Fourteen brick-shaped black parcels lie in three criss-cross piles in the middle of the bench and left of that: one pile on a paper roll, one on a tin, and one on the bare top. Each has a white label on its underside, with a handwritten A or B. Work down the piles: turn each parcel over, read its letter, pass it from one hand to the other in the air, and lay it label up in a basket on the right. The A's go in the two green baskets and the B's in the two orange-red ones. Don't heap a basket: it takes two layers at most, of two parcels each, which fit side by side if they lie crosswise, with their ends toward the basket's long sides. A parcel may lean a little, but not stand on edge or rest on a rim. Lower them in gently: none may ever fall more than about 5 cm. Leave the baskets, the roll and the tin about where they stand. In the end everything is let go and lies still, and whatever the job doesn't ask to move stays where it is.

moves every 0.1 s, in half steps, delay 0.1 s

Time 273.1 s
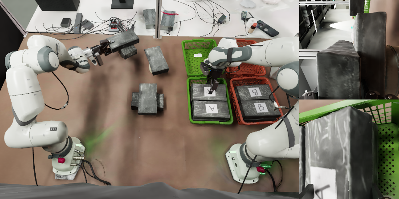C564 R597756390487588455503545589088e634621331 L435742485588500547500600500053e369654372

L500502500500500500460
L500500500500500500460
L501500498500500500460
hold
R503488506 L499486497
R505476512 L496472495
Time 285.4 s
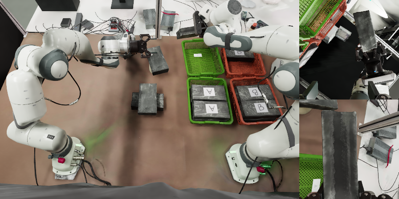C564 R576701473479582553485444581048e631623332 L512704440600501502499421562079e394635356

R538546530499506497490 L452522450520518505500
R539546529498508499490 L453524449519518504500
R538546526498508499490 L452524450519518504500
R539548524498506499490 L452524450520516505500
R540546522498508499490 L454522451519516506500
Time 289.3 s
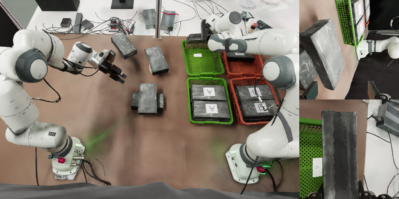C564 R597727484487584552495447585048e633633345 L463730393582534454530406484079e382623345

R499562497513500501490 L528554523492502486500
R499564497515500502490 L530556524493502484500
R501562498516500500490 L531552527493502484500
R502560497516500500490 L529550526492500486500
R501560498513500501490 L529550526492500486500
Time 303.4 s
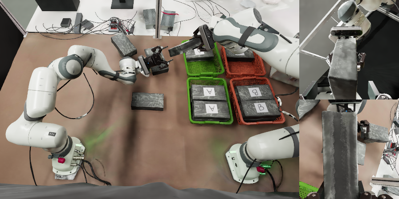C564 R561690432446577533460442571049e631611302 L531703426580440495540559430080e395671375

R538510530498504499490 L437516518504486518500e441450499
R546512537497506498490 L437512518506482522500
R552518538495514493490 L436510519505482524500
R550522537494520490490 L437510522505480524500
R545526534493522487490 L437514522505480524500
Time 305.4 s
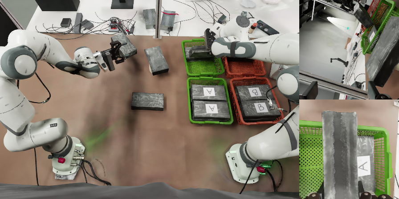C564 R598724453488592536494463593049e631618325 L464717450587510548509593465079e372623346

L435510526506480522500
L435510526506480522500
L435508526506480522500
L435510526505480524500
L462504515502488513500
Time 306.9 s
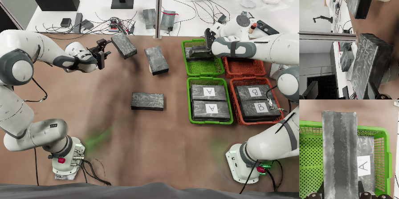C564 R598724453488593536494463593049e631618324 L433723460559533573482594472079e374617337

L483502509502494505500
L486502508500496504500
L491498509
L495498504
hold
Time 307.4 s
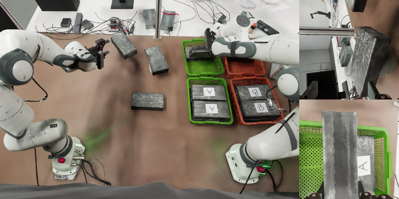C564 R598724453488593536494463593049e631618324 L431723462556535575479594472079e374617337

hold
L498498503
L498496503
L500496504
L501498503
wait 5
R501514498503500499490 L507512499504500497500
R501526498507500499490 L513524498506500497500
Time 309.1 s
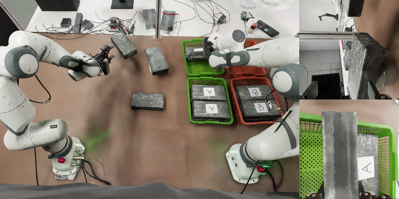C564 R599738452488588545494454589048e630621329 L437735461559522578486597482079e372625349

R499562497515500502490 L532556500513500489500
R501560498513500501490 L533554502515502490500
R499560497513502501490 L532552504515502490500
R497546498508502502490 L536546513511502492500
R501536498 L543536526508502493500e492568546
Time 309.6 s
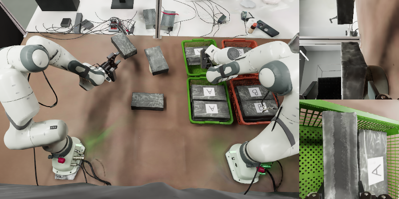C564 R598754451487583555495444583048e626627338 L446750461560508579495600494079e371639363

R499520497488500500517 L544516541505502496500e495552534
R495516493476500498517 L536508543
R496528491467500498534 L530500540
R495524497475500500528 L532498534
R498520503484498500519 L524502527
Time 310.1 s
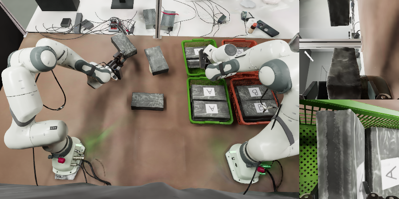C564 R598759450489590542495457590068e627629340 L455754470561504579497600497079e372650370

R498524499486498501515 L508502514501500498460e485520510
R496522495486500501507 L502500505501500498460e478514506
R499516497488500500505 L498498499500500500460
R498514499491500500500 L500498500500500500460
R497516498493500501500 L505496498498502499460
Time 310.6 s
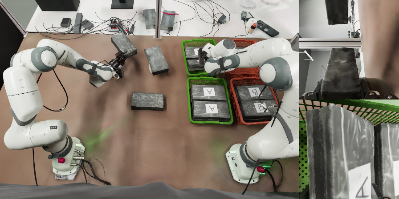C564 R599764450489594531494468595088e630632344 L456754473561504579497600498053e370654372

R497516498493500501500 L502496501498500499460
R500514500493500501500 L499496502500500500460e480508503
R499510497 L500498500501500498460e477510503
R497506501
R498504499
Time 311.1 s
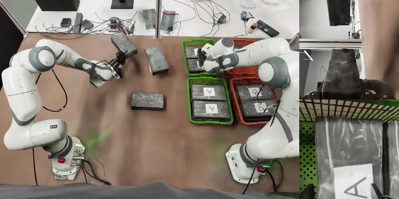C564 R599767450489596526494473596088e630634345 L457754473561504579498600497049e369654372

L507498499
hold
L495500502
hold
hold
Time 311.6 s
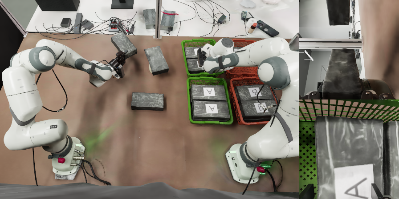C564 R598767450489596526494473596088e630634346 L457754473561503579498600497049e368655372

hold
hold
hold
hold
hold
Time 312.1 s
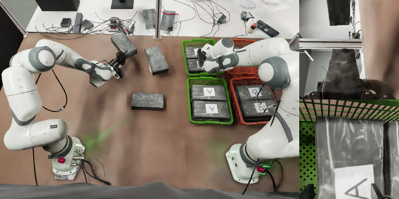C564 R598767450489596526495473596088e630633345 L457754473561503579498600497049e368654372

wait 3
R500486496 L498484499
R502472492 L497470496
R506446485 L501446489504500505490
R508434482 L504434484507502508490
R505428487 L522434478515502513490e499456474
R501430489 L530442475521504519490e500468479
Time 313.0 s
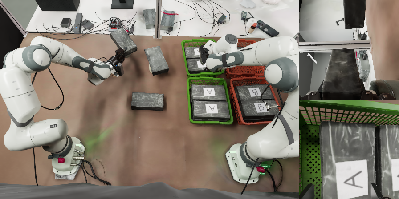C564 R599756448489596527494473596088e632628339 L458742471562501578494600503049e368647368

R498432492 L539452476528504520490
R498432492497502501500 L540452477529504521490
R492432489496508500500 L548454476528506523490
R486434488496512500500 L549460477528504523490
R478434486496514500500 L548462483529504521490e517490494
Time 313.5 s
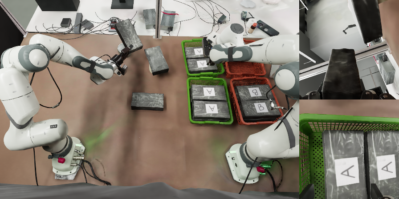C564 R598738446490596526498474597088e633621329 L470730465567495574475592529049e372641364

R477438485493516501500 L549468482529504521490e514496499
R477438485491518500500 L550472484530506524490
R477438485492520498500 L553474486530506524490
R475436484494520499500 L558476487528506523490
R475436484494518499500 L556476486528506523490
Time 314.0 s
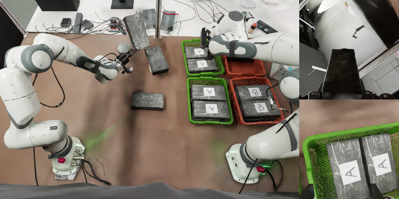C564 R592722442493597522513479597088e631617322 L484721460572489568459573555049e377640363

R475438484493518501500 L554478489528506523490e520504502
R475438484491520500500 L554482489528506523490e517506503
R475438484491518500500 L556484490528504523490
R475436484494518499500 L558486487528506523490
R473436483494520499500 L561486486530506524490
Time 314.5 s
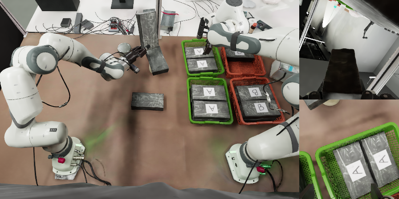C564 R585705438496599517529485594088e630615318 L498716456578487561450545574049e383640363

R473436483494520499500 L556486490530506524490
R472436484491518500500 L555486492528506523490
R474438485491518500500 L556486490528506523490
R472438484491518500500 L556486490528506523490
R469438485493518501500 L557488488528506523490
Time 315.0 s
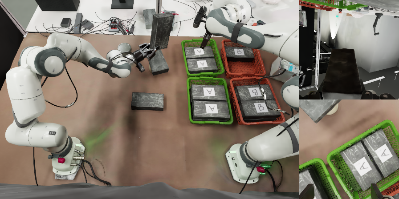C564 R579689434499599511545491589088e628615317 L513712452584488553448511585049e391641362

R472436484493520501500 L556488490528506523490e526506499
R472438484493520501500 L554488489528504523490e525508496
R470438483491518500500 L552488490528504523490
R470438483491518500500 L554486489528506523490
R472438484493518501500 L554486489528506523490
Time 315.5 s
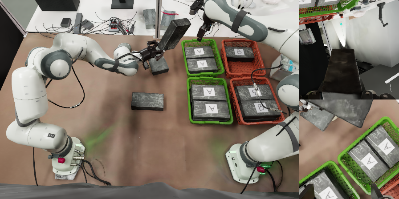C564 R572673430500600505560496580088e626617320 L527709448589493546454476586049e398642361

R477444487496516500500 L545488493523504520490
R483462490496510500500 L531494494515504513490
R483470493496508500500 L520494497513504510490
R487474495496508500500 L514496499513502510490
R489472491497508498500 L514496499510502510490
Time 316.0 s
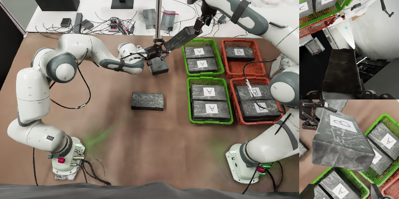C564 R567662427500600502569499573088e622620325 L536707446591498541463454581049e403642359

R489478491497506498500 L515496497509502509490
R490484494498504499500 L510494499506500506490
R493486496497504501500 L507496499505500503490
R496488495 L505498498505500503490
R495494497 L509496500512500507490
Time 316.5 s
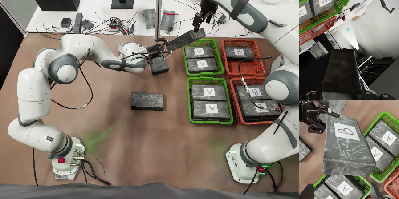C564 R565657426500600500572500569088e620622328 L538706446592500540467446577049e405642358

R495500497 L513494498522500510490
R497500498 L515492497520500509490
R497498496 L508496498537500516490
R497498496 L501498503557498525490
L499496502555498524490
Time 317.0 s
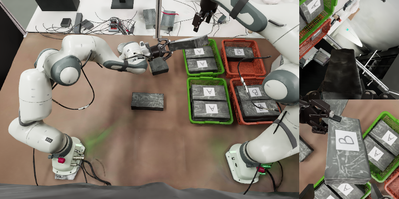C564 R565657426500600499572500569088e620622329 L540706445592501539476423559049e408642356

L503494499550498521490
L500494500528500511490
L499496502
hold
L501496498
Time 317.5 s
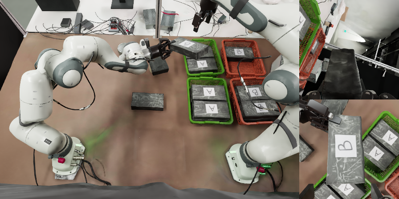C564 R564657426500600499572501569088e620622328 L540706445592501540486407534049e410641354

L501496498
L501496498
hold
hold
hold
hold
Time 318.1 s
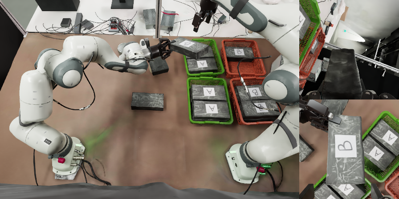C564 R564657426500600499572501569088e620622328 L540705445592501539486407535049e410641354

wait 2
R499512506508498498500 L501500507499496506490
R498526512515494494500 L498500515495494513490
R496548523526488490500 L500498528492488523490
R498560529532486488500 L501496535491486529490
R498568533536484488500 L502500538489486533490
R500566530535484487500 L502502538489486533490
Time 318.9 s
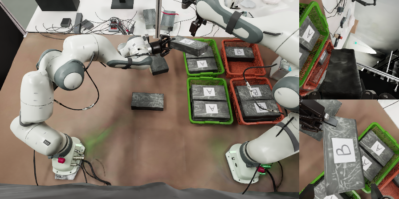C564 R563667431506598518566482573088e622617319 L539705450587519546499408539049e413641352

R497562530535484487500 L500504541489486533490
R494562531535484487500 L500512530490490526490
R496536519523490492500 L500502528493492517490
R500510504508498498500 L498500520497496510490
R499514513515494494500 L499498518498496508490e521496479
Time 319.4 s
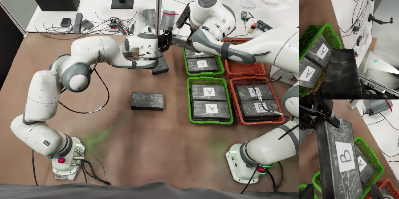C564 R563680437511590543554458573088e625614311 L539706458576541551515413547049e419648353

R497518514513492493500 L498500512496494511490
R494526506508496498500 L502498508496494511490
R498520515514494496500 L499502513497494514490
R497514514515494494500 L494502519496494516490
R492548518522490494500 L495498529492490523490
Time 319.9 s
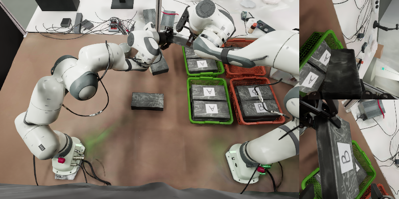C564 R563684440512584553549449571088e625613311 L539706461569549553521416550049e426648346

R493546528529486489500 L498498533491486529490
R493560537531486490500 L498500540489484535490
R495566538525488493500 L499500543490484534490
R499526531516492495500 L500500530495490520490
R499520527508496498500 L501500514501498507490
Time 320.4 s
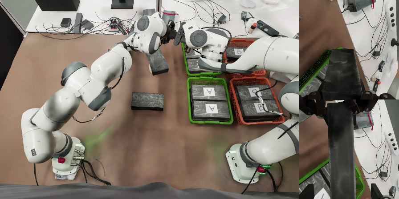C564 R562698447512570570537431563088e624615315 L538705468548569554535428560049e436654339

R498520524 L503504502
R499528531
R496520523
R497508517
R498508515
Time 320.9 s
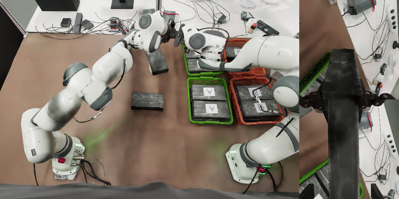C564 R563703453512569571536430562088e622618320 L538705469547570554536429560049e436656341

R499514518
R497514517
R497508514
R496508511
R497510514
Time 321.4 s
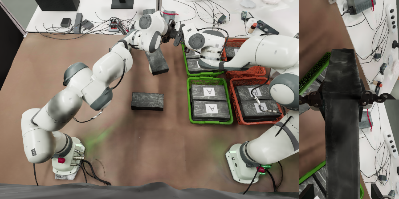C564 R563706456512569571536430562088e622619323 L538705469547569554536429560049e436657341

R498508512
R495502509502498501460
R495500504502500501460
R496500503502500501460
R496500503501500498460
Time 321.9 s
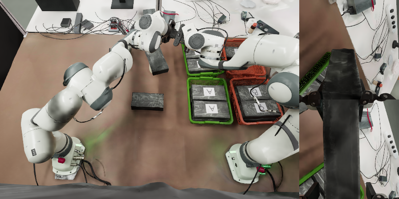C564 R563707457512569572537430561070e621620324 L538705469547569554536429560049e436657341

R496500503501498498460
R496500503500498500460
R496500503500498500460
R497500501500500500460
R497500501500500500460
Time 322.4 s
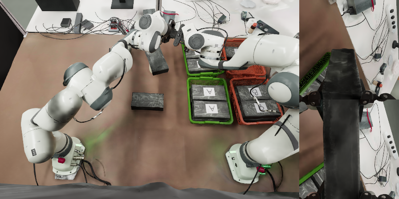C564 R563707457512569572536430561049e621620324 L538705469547569555536429560049e436657341

hold
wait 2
L501500498500500500531
L501500498500500500531
L494490490500500500531
R504498500 L483482486500498500523
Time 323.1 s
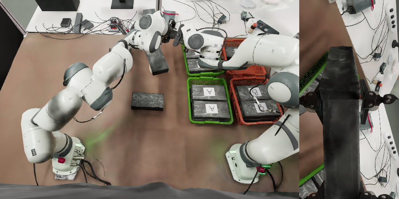C564 R562708457511569572536430561049e621620325 L539705469547569554536428560061e436656340

R506498501 L465468473498498499515
L459458463496498500506
R515502494 L453474469486492497500
R529504489 L452492480475486491500
R549510495498498499490 L456514496470484488500
